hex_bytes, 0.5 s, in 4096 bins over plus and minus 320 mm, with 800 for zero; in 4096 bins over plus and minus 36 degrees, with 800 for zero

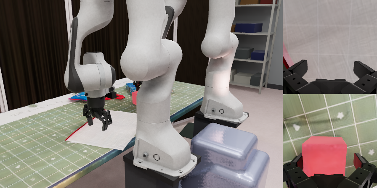R 7 411 1259, 0 100 1, 59 1 -80, 85. L -193 464 947, -1 100 1, 78 1 -62, 85. Camera 467, 0 31 95, 100 0 0

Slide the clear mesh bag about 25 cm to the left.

8037FE7F98007F27FF0045C18077FE80C7FFA00005
